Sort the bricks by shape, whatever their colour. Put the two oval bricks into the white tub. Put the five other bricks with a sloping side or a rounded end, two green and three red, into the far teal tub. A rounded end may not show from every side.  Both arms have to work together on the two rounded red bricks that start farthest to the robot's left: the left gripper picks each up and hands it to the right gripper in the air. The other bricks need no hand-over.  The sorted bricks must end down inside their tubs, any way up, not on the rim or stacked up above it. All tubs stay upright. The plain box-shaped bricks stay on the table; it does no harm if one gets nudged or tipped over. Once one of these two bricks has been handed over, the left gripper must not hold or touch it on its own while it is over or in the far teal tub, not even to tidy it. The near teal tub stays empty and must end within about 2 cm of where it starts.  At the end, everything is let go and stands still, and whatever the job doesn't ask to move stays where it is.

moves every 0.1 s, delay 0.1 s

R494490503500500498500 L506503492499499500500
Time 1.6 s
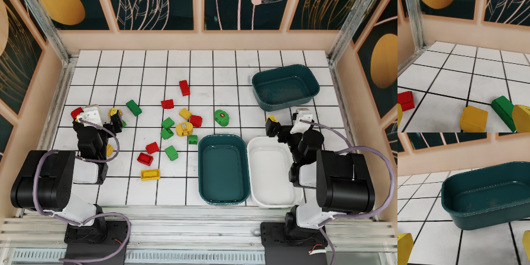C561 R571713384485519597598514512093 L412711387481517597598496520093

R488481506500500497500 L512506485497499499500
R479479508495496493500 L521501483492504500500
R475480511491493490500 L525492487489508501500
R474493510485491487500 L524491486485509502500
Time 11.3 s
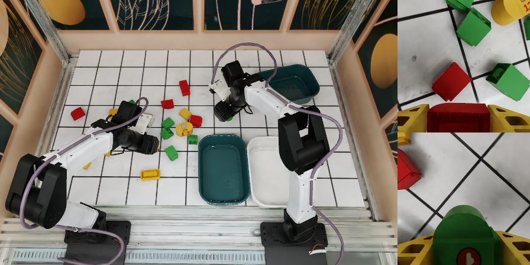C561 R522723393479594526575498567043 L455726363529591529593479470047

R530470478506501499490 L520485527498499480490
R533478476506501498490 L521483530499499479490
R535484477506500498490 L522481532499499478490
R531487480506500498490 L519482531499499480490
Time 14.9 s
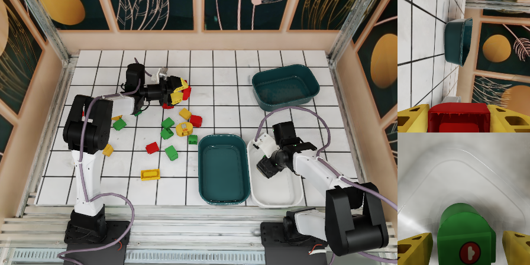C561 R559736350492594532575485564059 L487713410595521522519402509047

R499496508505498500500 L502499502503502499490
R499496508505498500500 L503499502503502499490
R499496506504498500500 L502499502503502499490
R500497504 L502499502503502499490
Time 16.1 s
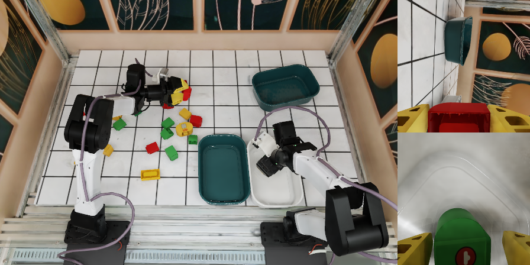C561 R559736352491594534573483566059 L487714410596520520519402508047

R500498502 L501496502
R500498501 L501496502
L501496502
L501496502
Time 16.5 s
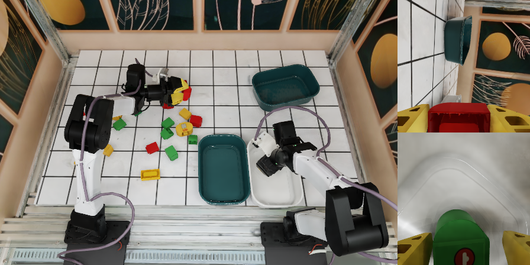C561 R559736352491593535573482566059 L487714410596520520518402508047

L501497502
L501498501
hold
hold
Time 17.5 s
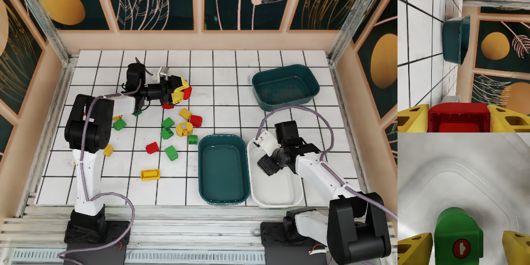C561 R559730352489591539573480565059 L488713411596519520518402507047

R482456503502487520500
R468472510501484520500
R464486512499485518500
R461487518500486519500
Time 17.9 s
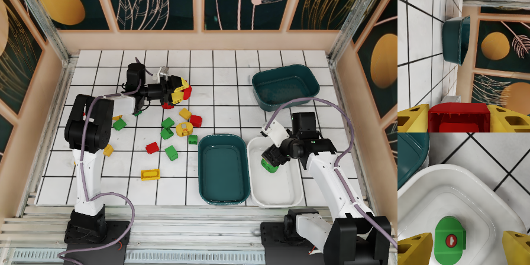C561 R557718355474586544571486569059 L488713411596519520518402507047

R457482527504487521500
R459479530506488520500
R457478532508488522500
R456477534508488523500
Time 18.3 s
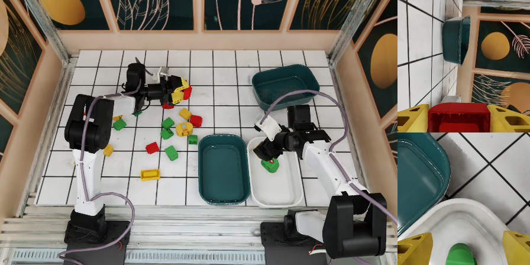C561 R549718361458581540565496576059 L488713411596519520518402507047

R459478531507489521500
R458477533508489522500
R456476534508488523500
R460478530507489521500
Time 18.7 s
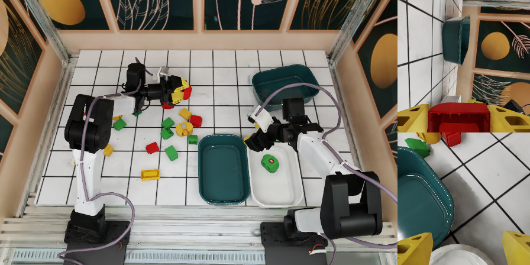C561 R540716369442571540558501582059 L488713411596519520518402507047

R458477531507488522500
R457476532507487523500
R461477529507488521500
R460478529507487521500
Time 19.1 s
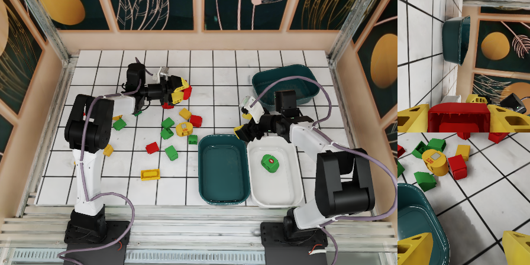C561 R530714378429559538549504587059 L488713411596519520518402507047

R458477529507486522500
R461479527506487520500
R461480527506486521500
R460480527506486522500
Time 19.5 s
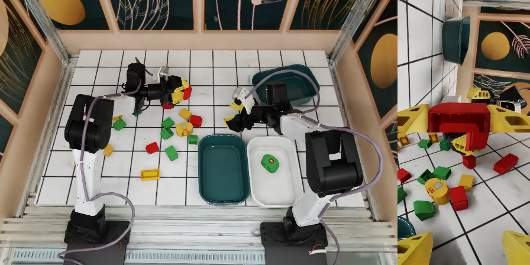C561 R521713386418546534541506591059 L488713411596519520518402507047

R463480525506487520500
R462482525506486520500
R463481524506486520500
R464483525506487519500
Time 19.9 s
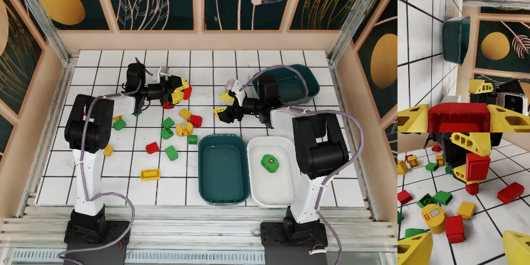C561 R511711395409531528531506595059 L488713411596519520518402507047

R468488519505489515500
R472490514504490512500
R476492511503492510500
R480495508501493508500
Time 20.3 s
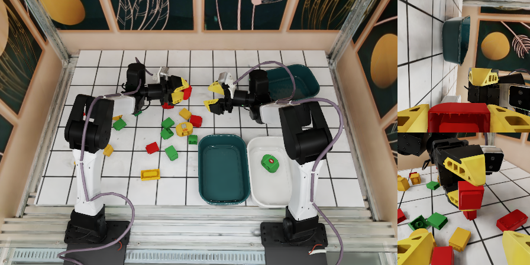C561 R503709402404518523524504597059 L488713411596519520518402507047

R484498506500493506500
R486500505500494505500
R487501505500494504500
R487503504499494504500
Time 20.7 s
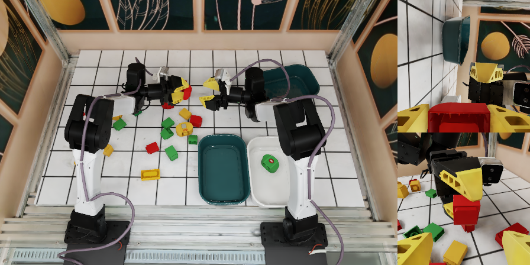C561 R500708405403513522522503597059 L488713411596519520518402507047

R487504503498494504500
R490504501498495503500
R492504500498495502500
R494505500498496502500
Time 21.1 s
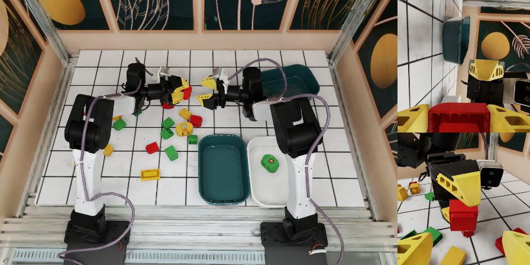C561 R498708406403511521521503598059 L488713411596519520518402507047

R495506501498497501500
R495507500498497501500
R495507500498497501500
R495507500498497501500
R495508500498497501500
R495507500498497501500
R495507500498497501500
R495508500498497501500
R495508500498497501500
R495508500498497501500
R495508500497497501500
R495508500497497501500
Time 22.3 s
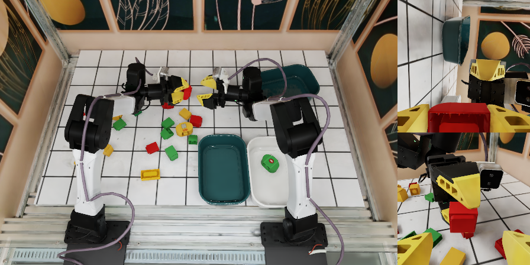C561 R497708406403511521521502598059 L488713411596519520518402507047

R496506500498497501500
R496502500499497501500
R496501500499497501500
R496501500499497501500
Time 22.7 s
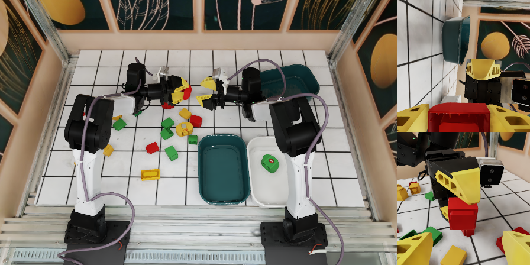C561 R497709406403511520521504598059 L488713411596519520518402507047

R496502499499497501500
R496502499499497501500
R496502499499497501500
R497502499499497501500
R497502499499497501500
R497502499
R497501499
R497501500
R498501499
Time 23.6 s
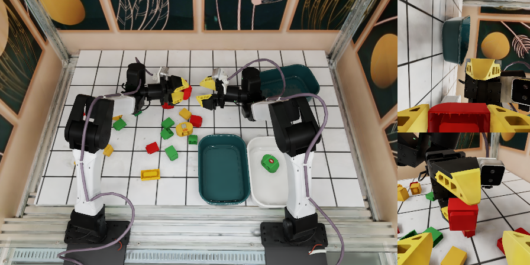C561 R497709406402511519520504598059 L488713411596519520518402507047

hold
hold
hold
R492508501497500497500
R486516502494500495500
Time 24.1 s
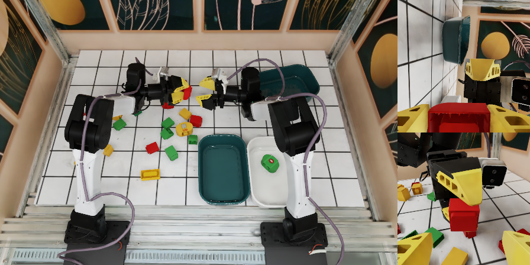C561 R496709406402510518519505598059 L488713411596519520518402507047

R487517502493500494500
R486518503493502494500
R488517506493504494500
R489514509495505495500
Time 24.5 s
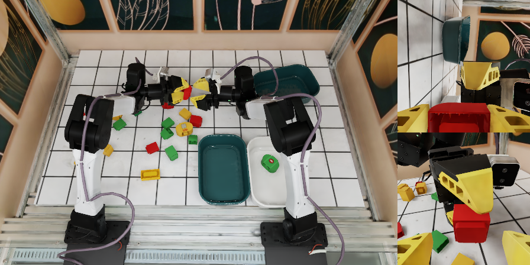C561 R491711406402513514515508598059 L488713411596519520518402507047

R490513509496505496500
R492512508497505497500
R494511508497505497500
R495509507497504497500
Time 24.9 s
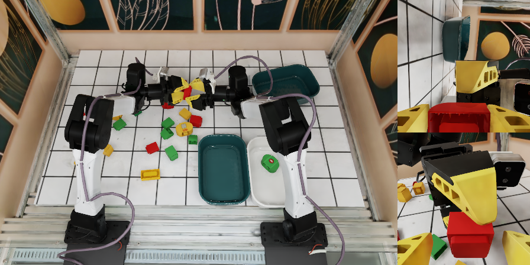C561 R487712407402514515516509598059 L488713411596519520518402507047

R498507507498504497500
R500507507497504497500
R501506503498502498460
R501503500499500500460
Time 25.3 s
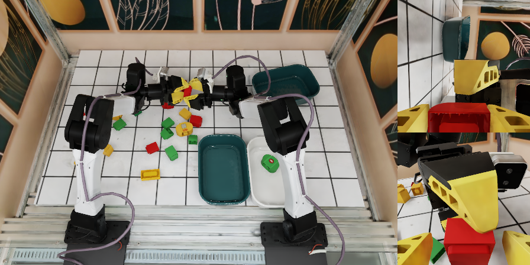C561 R485712407402514515516508598050 L488713411596519520518402507047

R501503500499500499460
R501503499499500499470
R501504499499500499470
R501504500499500499470
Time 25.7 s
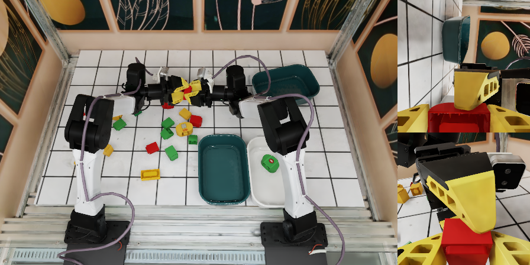C561 R485712407402514515517508598031 L488713411596519520518402507047

R501504500
R501504499
R501504499
R501504500
R501504500
R501504499
R501504500
R501504499
R501504499
R501504499 L500500501500500500523
R501503500 L500500501500500500523
R501503499 L500500501500500500521
R501504499
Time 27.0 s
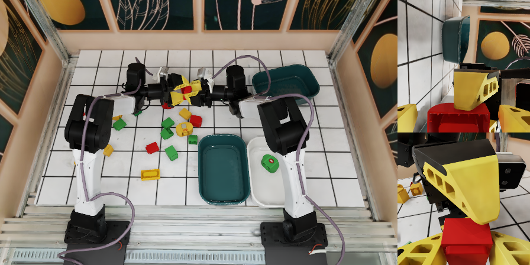C561 R485712407402514515517508598031 L488713411596519520518402506069

R501504500
R501504499
R512503500 L486496498501496502500
R523503501498501498490 L472491496503492503500
R523503500 L471491495503492504500
R530500504497506496490 L463489495506489508500
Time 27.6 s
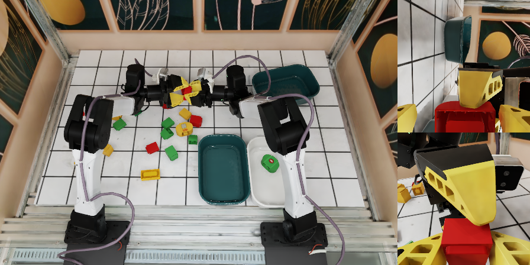C561 R486713407402514514516508598031 L486715410596520521519402507069

R535493507497510494490 L459486497511487513500
R541490509497513492490 L455490493513487518500
R546484512498515490490 L451494492514487521500
R550485514498516489490 L450499490513488523500
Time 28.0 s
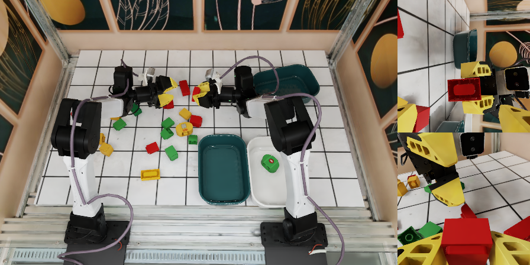C561 R495715408404520519522513597031 L475712410591527533529404499069

R552492513496517487490 L449503488512490525500
R553496512494517487490 L450505486510492526500
R553496512494517487490 L450505485509493527500
R552493512494516487490 L450504485508495528500
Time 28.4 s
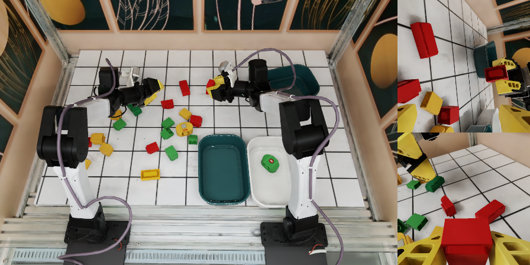C561 R508711413410529532537513592031 L461712409580539545549414488069

R551488513496516487490 L451501486508496528500
R551486514496516487490 L451500487507498529495
R551482514497516487490 L451497488506500529495
R552482513497515487490 L451495488505502529500
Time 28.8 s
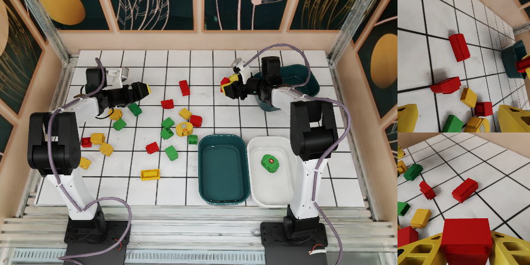C561 R521713417418540541550516585031 L448714408567553552569430482066

R553484512496515487490 L450494487504503530500
R553486510495515487490 L451497483501505529500
R553488509495515486490 L451500481498506529500
R552493507494515486490 L452507479495509528495
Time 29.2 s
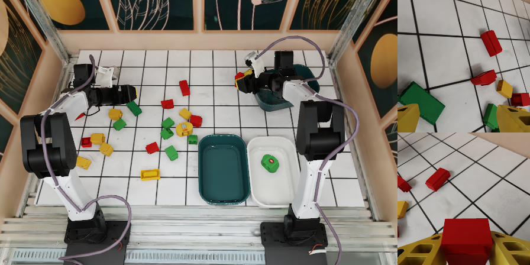C561 R535712422429551549563516576031 L434715408553566553584452476065

R551497507493514487490 L453514477491510527495
R550505506492514487490 L454517475489512526500
R549512506490514487490 L455520474486513524500
R550518506489514487490 L455519471484515523500
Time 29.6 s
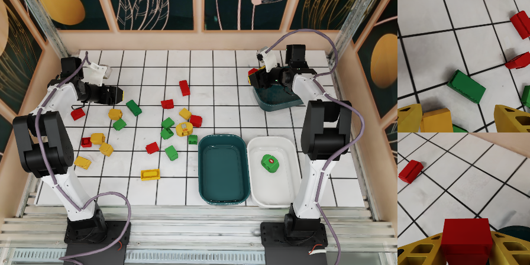C561 R548710426441559554574513566031 L420716407539578548591475467060

R552521506488514487490 L455515470484516522500
R553524504487515487490 L457512469483517521500
R553523503488515487490 L459512467482518519500
R537531500490514488490 L460512467481520517500
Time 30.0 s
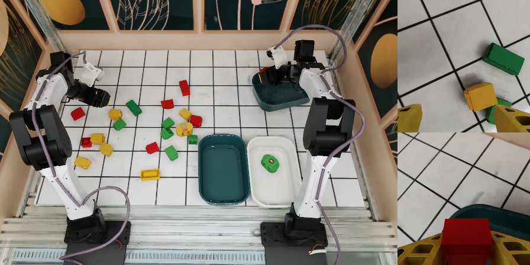C561 R560714430454569556583510555031 L407718406527588538589492454060

R522539498491513488490 L461512465480520515500
R513546496491514488490 L462511464479521513500
R512551496491515488490 L464510463478521512500
R507548497492513489490 L466510462476522510500
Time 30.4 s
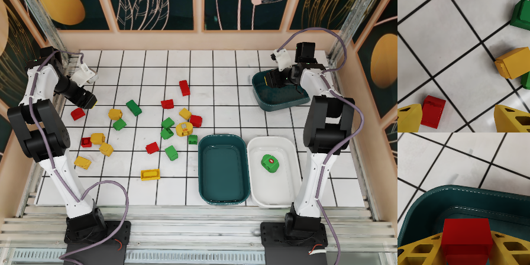C561 R566722430467576556589505545031 L394719405518595526579502438060

R506541499494512491490 L468509461476522508500
R509527500497509493490 L478508462479516505500
R510518500499507495490 L483509465482512503500
R510514500500505496490 L487509470484508501500
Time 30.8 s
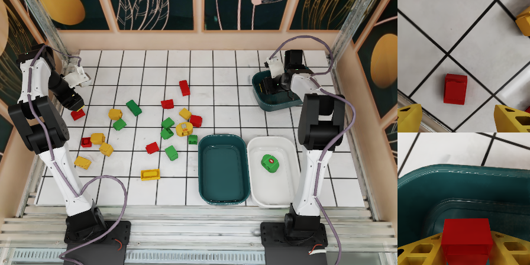C561 R565732431476581554592502538031 L384721403511599513565503424060

R509513499499504497490 L487509477487505500500
R508515498499504497490 L487510478488503500500
R507515497498503497490 L489509476488502499500
R507514497498503497490 L492506477489501499500
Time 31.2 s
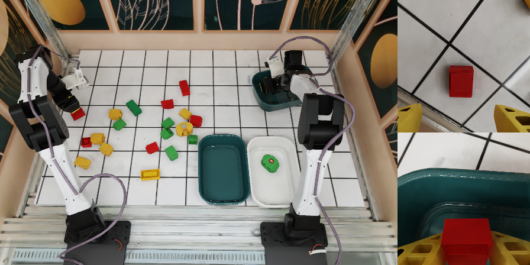C561 R566733432477580555593501537031 L380724403509599509560502420060

R506512496498503497490 L496504477490500499500
R506511496498503497490 L499503476490500499500
R505508497499502498517 L502503477490499498500
R504505498499502498517 L504502478490499497500
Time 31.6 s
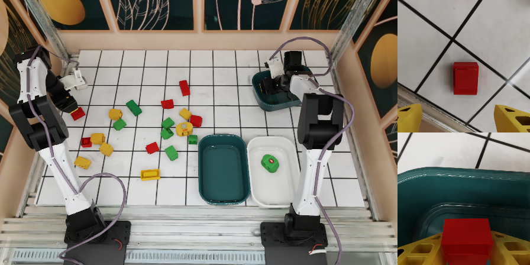C561 R566734432477580556593501537031 L378724404508599509558502419060

R503503499500501499516 L506502479491499496500
R503502500 L508502479491499495500
R503502500 L507502479491499496500
R503502500 L507503479491499496500
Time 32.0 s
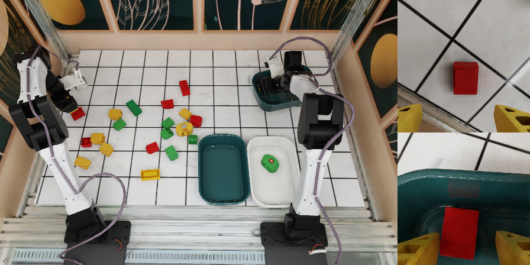C561 R566734432477580556593501537047 L378724404508599509558502418060

R503502500 L507503479491499496500
R503502500 L507503479491499496500
R503502500 L506503479491499496500
R503502500 L506503479491499496500
R503502500 L506503480491499496500
R503502500 L506502481492499496500
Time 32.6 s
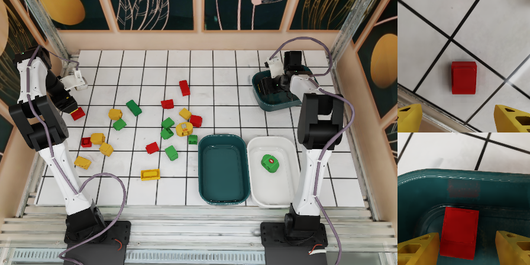C561 R566734432477580556593501537047 L379724403509599508558501418060

R503502500 L506502482492499496500
R502502500 L506502482492499496500
R502501500 L506502483492499496500
L506502483493499496500
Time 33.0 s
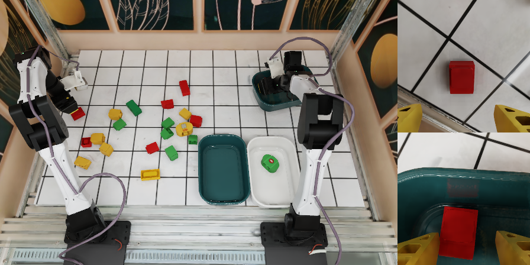C561 R566734432478580556593501536047 L379724403509599507558500418060

L505502484493499496500
L505502484493499497500
L505502484493499497500
L505502484493499497500
L505502484493499497500
L505502484493499497500
L505502485494499497500
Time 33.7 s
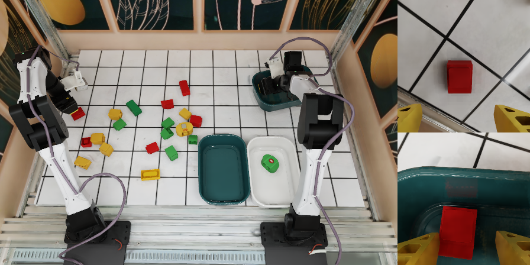C561 R566734432478580556593500536047 L379724402510599506558499418060

L504502488495499497500
L502502491496499498500
L502501493497499498500
L501501495
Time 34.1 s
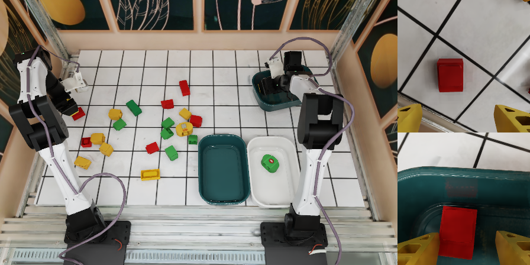C561 R566734432478580556593500536047 L380724400511599502558496419060

L501501496
L500501496
L500501497
L500501497
